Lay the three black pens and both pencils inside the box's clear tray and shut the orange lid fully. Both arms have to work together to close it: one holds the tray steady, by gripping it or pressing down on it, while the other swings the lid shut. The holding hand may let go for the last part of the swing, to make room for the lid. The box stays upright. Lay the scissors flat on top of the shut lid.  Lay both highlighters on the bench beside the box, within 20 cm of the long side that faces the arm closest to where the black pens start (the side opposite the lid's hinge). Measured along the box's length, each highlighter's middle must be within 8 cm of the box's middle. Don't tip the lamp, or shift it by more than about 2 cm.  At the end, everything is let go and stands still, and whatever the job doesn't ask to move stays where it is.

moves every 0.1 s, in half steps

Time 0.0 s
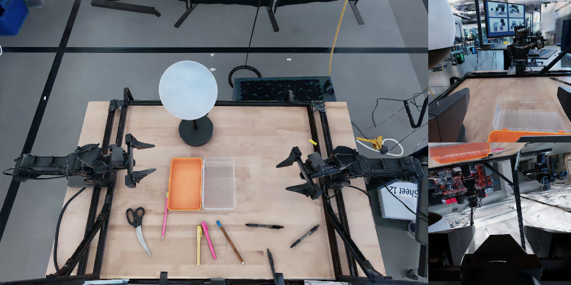C566 R553706309404494473527479406080 L447703329599496514515505401080

R496512486503500481476 L501510487512500516460
R492526472506500463476 L502522473525502532460
R488536455510502443485 L503534460539506550472
R486548446512502428500 L505542451547510559492
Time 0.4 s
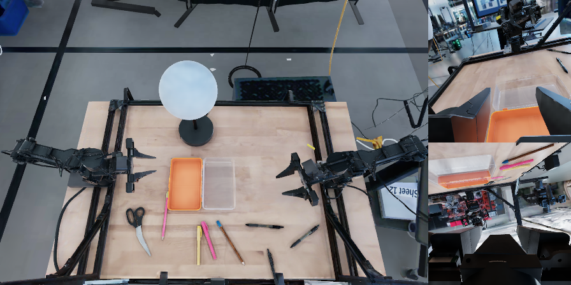C566 R552712303407525474520478405057 L448708323597519512507527404041

R486552440513504421500 L505544446550518565500
R487554438513504421500 L504544447550522565500
R487554438513504421500 L504546447545530564500
R487554438514504420500 L503544444543536564500
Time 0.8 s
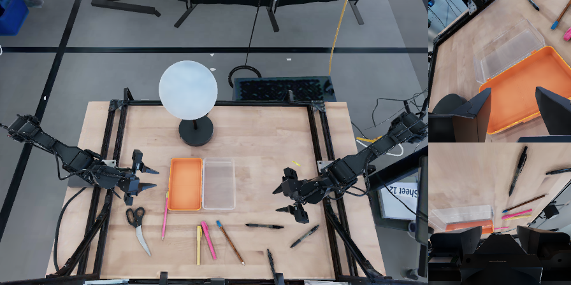C566 R550723293431570482506481402057 L448716314585552510478552417040

R487552438516506418500 L502544446538540563500
R489550437516506421500 L502542443534546561500
R489544443515506428500 L501544445530552560500
R489540448514506435500 L503542444525556559500
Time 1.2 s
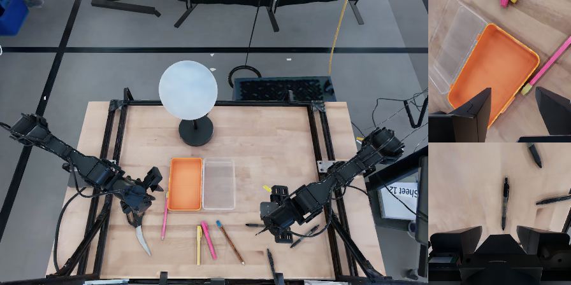C566 R548734280483598496494495400057 L449726301552586503427546449040

R492530461511506454500 L502542443518558558500
R495522472508504467500 L501540445511558557500
R496508483503502484500 L499538449505556552500
R498502493 L501534453500554545500
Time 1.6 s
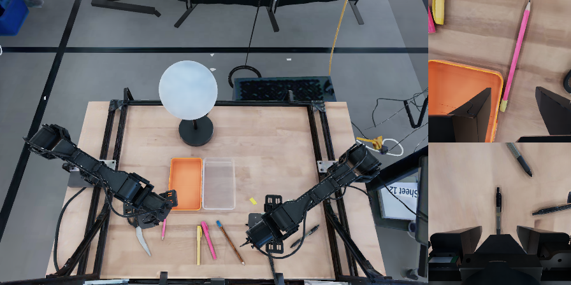C566 R548738275503600501491502400057 L449734290515599496402514486040

L502526464497542534500
R497498497 L501518472496532526500
L499508486498516514500
L501504496499506504500
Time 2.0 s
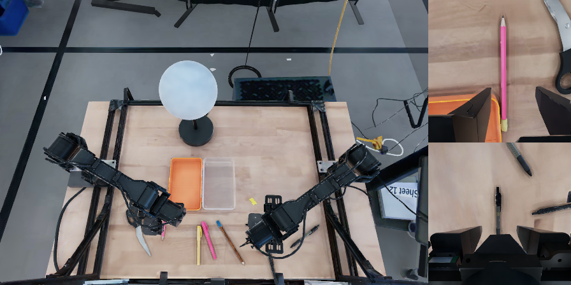C566 R547738275503600501491502400057 L449737286498600492400498504040

L499502502
hold
hold
hold
hold
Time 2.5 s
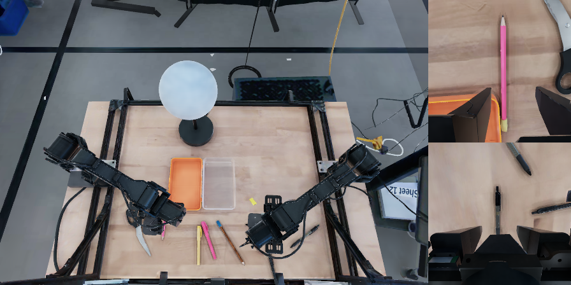C566 R547737275502600501490501400057 L449738286498600492400498504040

R495520506500500500489 L503520497508498499490
R492544512500498500489 L505544494517498499490
R491558513500498500493 L505558494516498500493
R492558509 L505556497511498499500
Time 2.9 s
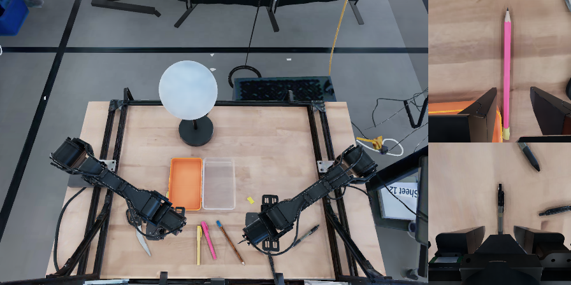C566 R546746277502600501490501400047 L450746285498600501400498503030

R496544505 L504544498
R499534504 L501534498
R499516502 L502516501
R499506502 L502506501
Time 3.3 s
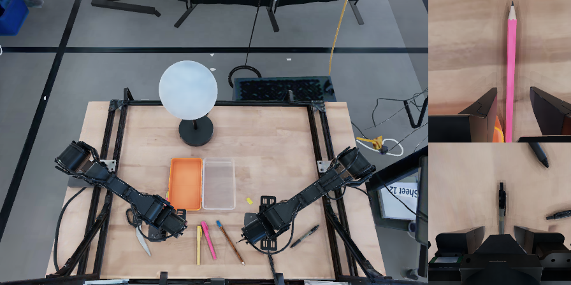C566 R546751277502600501490501400047 L450752285499600503400499503030

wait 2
R503504500 L500504500
R501508498 L500508500
R500510500 L500510503
R500508500 L500510500
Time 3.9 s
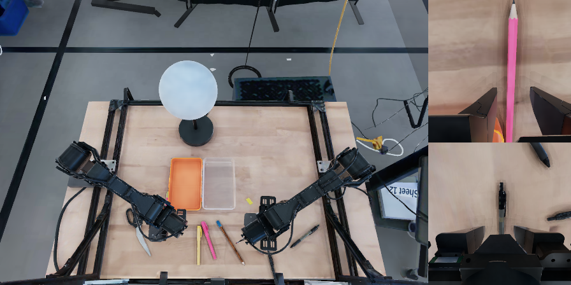C566 R546753277502600501491501400047 L450753285499600503400499503030

R502510501 L500510500
R502510501 L500510500
R500510500 L499510502
R500508500 L499510502
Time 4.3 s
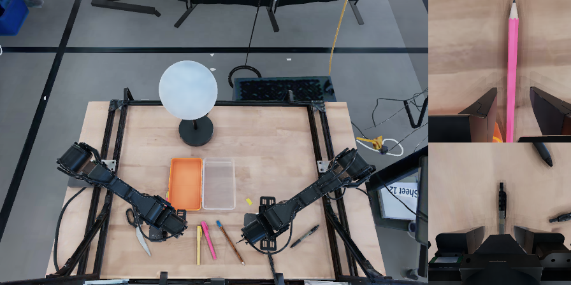C566 R546754278502600501491501400047 L450755285499600503400499503030

R500508500 L500508500
R502510501 L500510500
R500510500 L499510502
R500510500 L502510501
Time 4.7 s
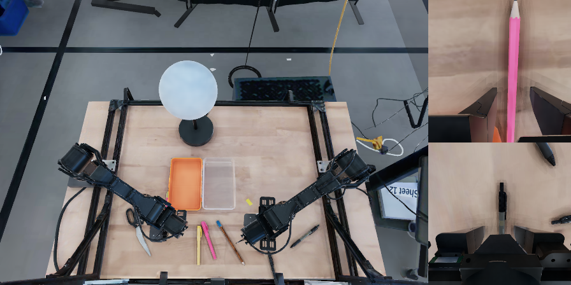C566 R546756278502600501491501400047 L450756285499600503400499503030

R500508500 L499510502
R502510501 L499510502
R500500500 L500500500
R500500500
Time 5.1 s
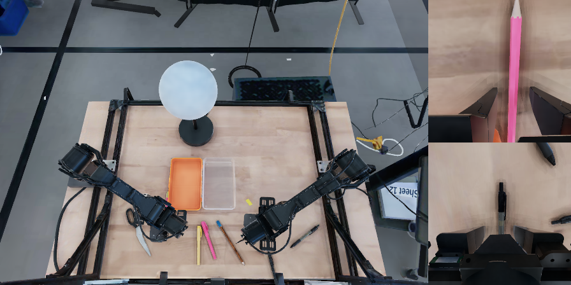C566 R546756277502600500491501400046 L450757285499600503400499503029

R498500499 L500500500
hold
R502504501
R502508501
R502510501
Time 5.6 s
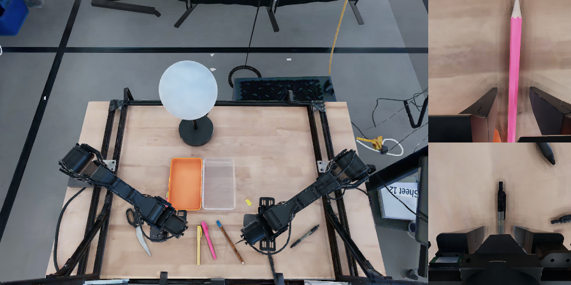C566 R546756277502600500491501400045 L450757285499600503400499503029

R500500500
R500500500
R498500499
R502500501
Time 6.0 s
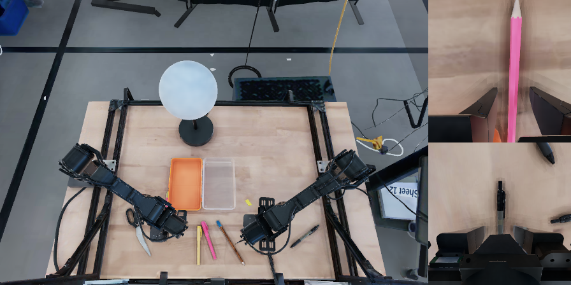C566 R545756277502600501491501400045 L450757285499600503400499503029

R502498501
hold
R502500501500500500460
R500500503499500502460
R499500502499500502467
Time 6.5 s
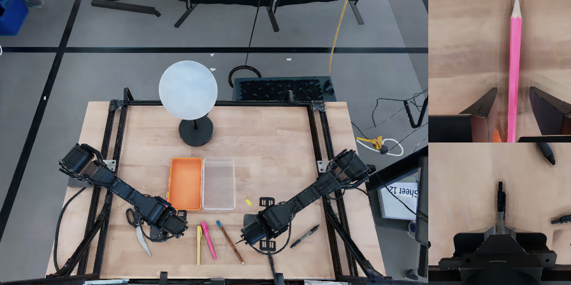C566 R546756277502600501491501400012 L450757285499600503400499503029

R500500500500500500486
R500500500500500500491
R501500498500500500491
R501470498500500500491
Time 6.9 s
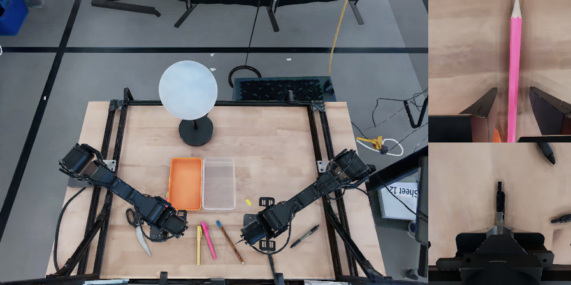C566 R545756277502600500491500400010 L450757285499600503400499503029

R502440501
R488402511500488500491
R477384523500476500491
R452418549500448500491
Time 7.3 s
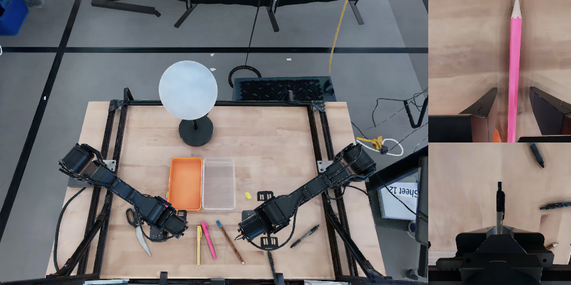C566 R543740279502600500498500400010 L450757285499600503400499503029

R435468568500426500491
R423494579500414500491
R423496576500414500491
R424500577501416498491
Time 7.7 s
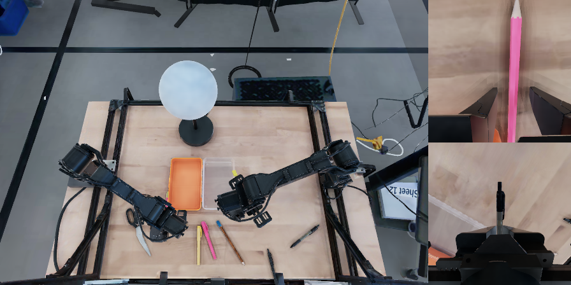C566 R528735296504600500556497418010 L450757285499600503400499503029

R423500576500416500491
R423498576500414500491
R424500575500414500491
R424510577500416500491
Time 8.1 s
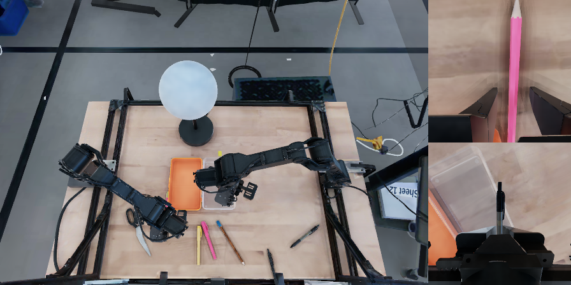C566 R513736312506600499593494463010 L450757285499600503400499503029

R424522577501416498491
R451556550501446498491
R480586523500474500491
R493582505
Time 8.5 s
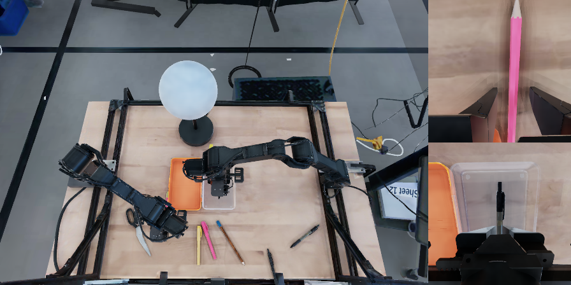C566 R504749322507600500600493495010 L450757285499600503400499503029

R497556500
R500524500
R503510500
hold
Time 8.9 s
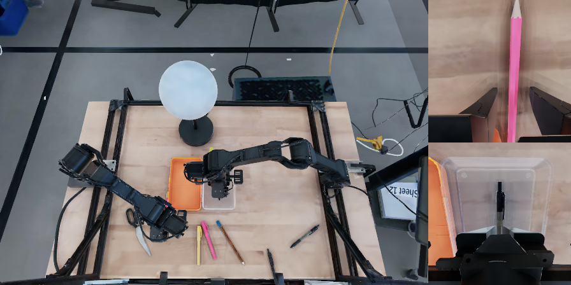C566 R505754322507600500600493496010 L450757285499600503400499503029

hold
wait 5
R500500500500500500514 L500500500500500500471
R500500500500500500511 L500502500500500500471
R500468500500500500509 L500502503500500500483
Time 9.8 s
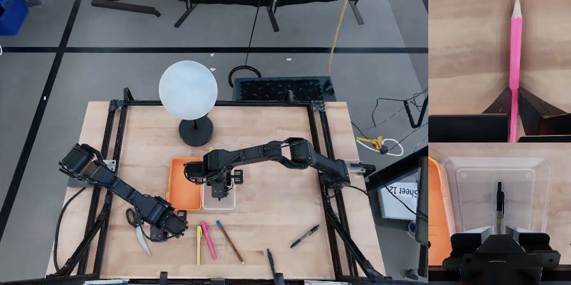C566 R504753322507600500600493496019 L450757285499600503400499503006

R500436500 L499502502500500500495
R526410480500508500500 L484488500500500500495
R551406460500516500500 L470476501500500500495
R583440429500526500500 L476452500
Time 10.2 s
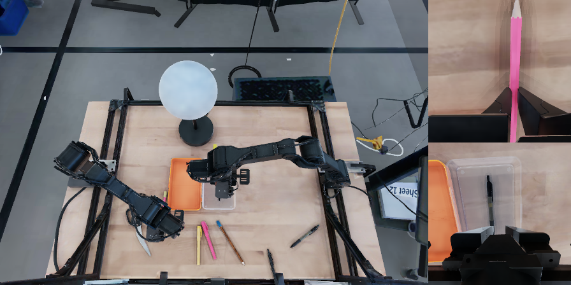C566 R511736316506600500599494489019 L447754285500600502400500503006

R606478415500532500500 L489434501
R614500409500534500500 L525412511
R614498409500536500500 L548402524
R616498410500536500500 L591440539
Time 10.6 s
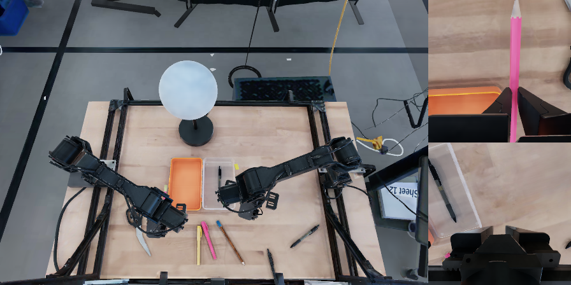C566 R534734298506600501594494465019 L454738288499600502400499502006

R616500410500536500500 L618482547
R616498410500536500500 L633506555
R616498410500534500500 L630502552500498500495
R606498418500532500500 L615502547
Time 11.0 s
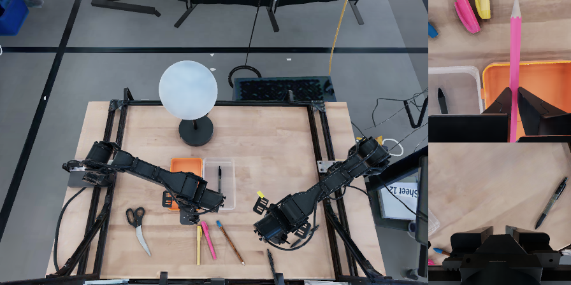C566 R557733279505600502583497444019 L479738297498600501400498501006

R597498425500530500500 L604504543
R571498446500522500500 L576504532
R551498460500516500500 L555500522
R524500481500508500500 L525500511
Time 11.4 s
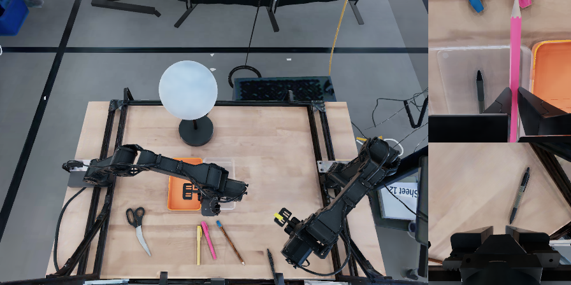C566 R570733269504600502574498433019 L493739303498600501400498501006

R507500492 L509498502
hold
hold
hold
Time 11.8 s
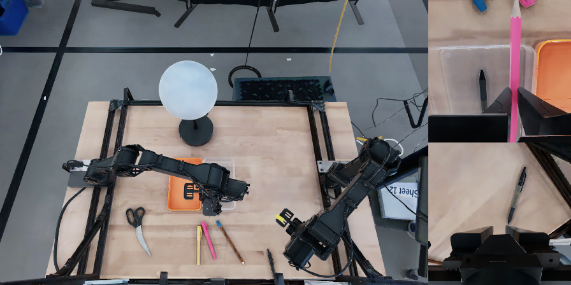C566 R570733269504600502573498432019 L494739303498600501400498501006

hold
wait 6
R521518510500518500536 L500506524
R541536520500536500536 L502508549
R545540521500540500524 L504530562
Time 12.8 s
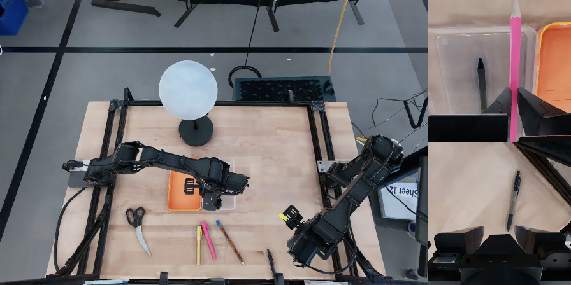C566 R575737271503600502562499422052 L494741309497600501400497501006

R538534517500534500506 L503548561
R521518510500518500500 L501560535
R507506504 L501564511
L498552499
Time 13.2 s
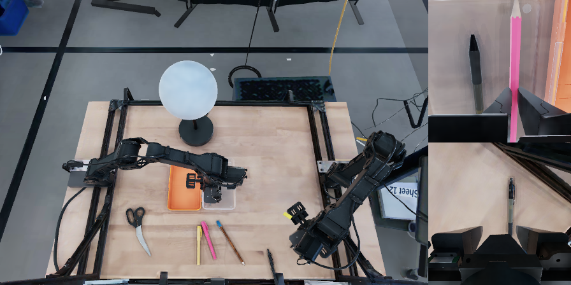C566 R578740272503600501553500415055 L494751315498600501400498502006

L500538500
L502518501
L500506500
hold
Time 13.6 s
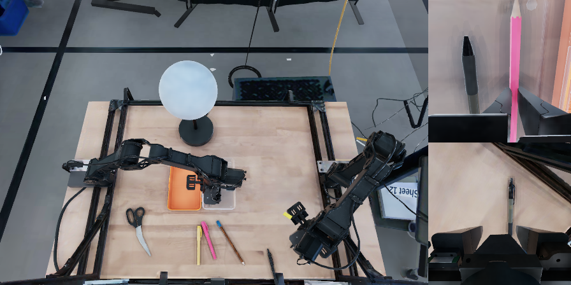C566 R578740272503600501553500415055 L493756315497600501400497502006

hold
hold
R514524496500500500491 L501498498500500500514
R526548491500500500491 L503500500500500500512
R532564491501500498494 L500470500500500500509
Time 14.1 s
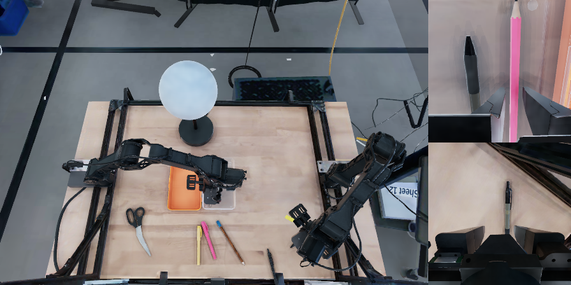C566 R582746271502600501554500416047 L494755315498600501400498502017

R525564490 L499440502
R517552493 L508410475495490496500
R508540499 L518400449490482494500
R503520500 L530440402479470490500
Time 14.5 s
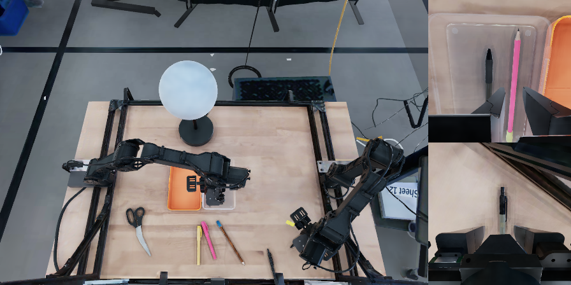C566 R584755271502600502554500416047 L497738308501600497400501493017

R502508501 L538486374472460489500
L543514360468454491500
L544512358465454491500
L541508377468460494500
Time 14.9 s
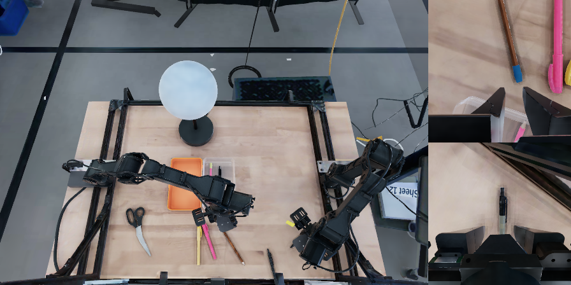C566 R585756271502600502554500416047 L505740281512597479407503462017

L535510390471466496500
L527508420479476497500
L520504443483482498500
L508502473492490501500
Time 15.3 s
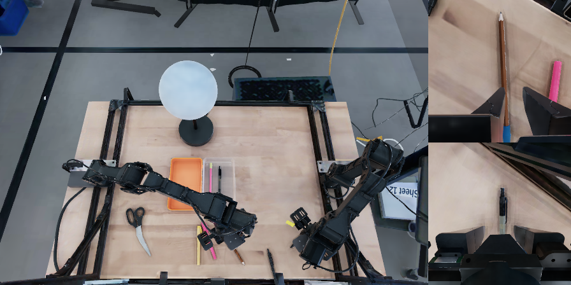C566 R585756271502600502554500416047 L510742266518593469415499447017

L502502494
hold
hold
hold
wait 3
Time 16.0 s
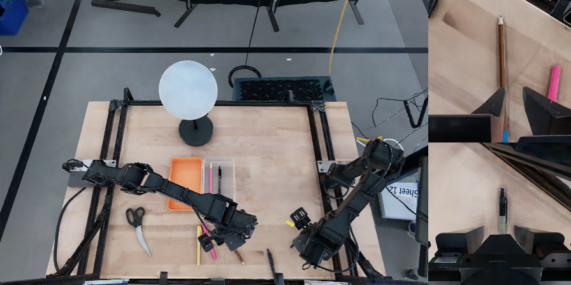C566 R585756271502600502554500416047 L510742266518593469416498446017

R500500500500500500460 L500500500500500500513
R500500500500500500460 L500500500500500500513
R500500500500500500466 L500502500500500500508
R500500500500500500485
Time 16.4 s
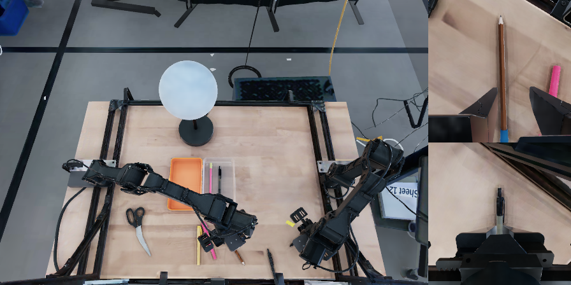C566 R585756271502600502554500416010 L510742266518593469416498446029

R500500500500500500491
R500500500500500500491
R487472502500500500491
R476444509
R462408522500496500491
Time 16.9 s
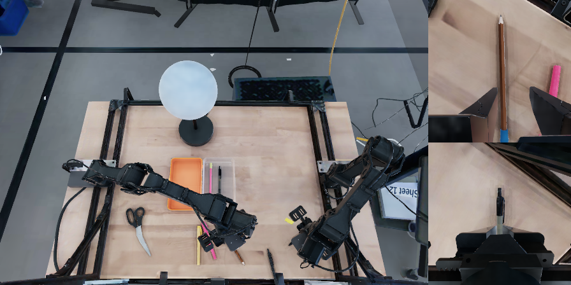C566 R581748272503600502554500416010 L510742266518593469416498446029

R451388534499488502491
R453418578499458502491
R461460617500432500491
R436490619500428500491
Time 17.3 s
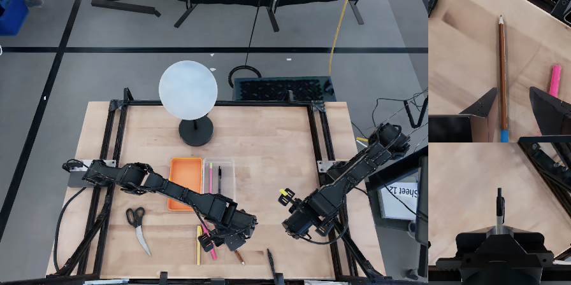C566 R573735289505600501577497437010 L510742266518593469416498446029

R408494605500438500491
R384496584499452502491
R374498571500460500491
R366498559500466500491 L509524492
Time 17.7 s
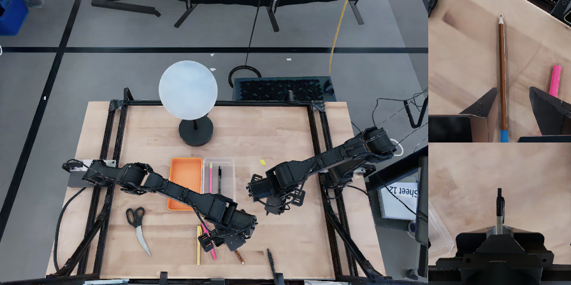C566 R553735304506600500592495462010 L510742266518593469416498446029

R365500555500468500491 L519550485500496500500
R366500553500470500491 L520564483
R366500553500470500491 L516566485
R370510551500470500491 L511552494500498500500
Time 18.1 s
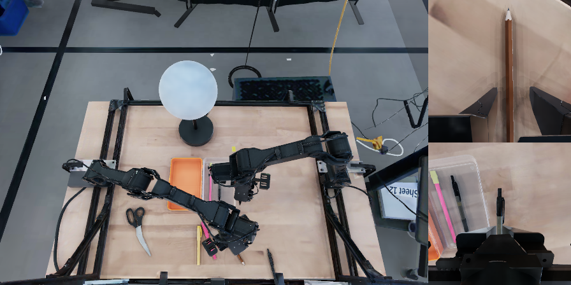C566 R523736316507600500599493485010 L513754263519593469416499445029

R372524550500472500491 L505538497
R420560531500484500491 L501522498
R468590512500492500491 L500508497
R496584502 L497506500
